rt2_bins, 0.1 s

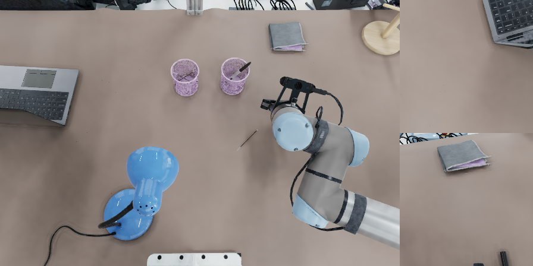R 555 -280 56, 60 -21 -77, -33 -94 1, 0. L 415 810 227, 0 9 -100, -33 -94 -8, 87. Camera 188 -15 796, 34 -1 -94, -1 -100 1

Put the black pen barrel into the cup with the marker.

0 125 126 126 128 128 129 161 128 128 128 128 128 128 0
